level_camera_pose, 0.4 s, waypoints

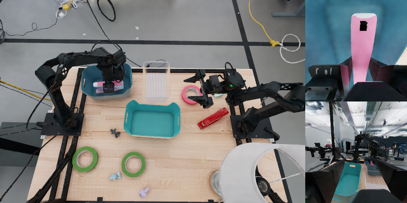R 155 668 359, -98 -17 -12, -12 -1 99, 79. L -256 857 488, -15 99 -5, 12 -3 -99, 32. Camera 922, 0 91 41, 100 0 0
R539667340402483488488499599079 L436714372485599495512497401032

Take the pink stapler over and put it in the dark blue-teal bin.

L436715372485599495512497401000
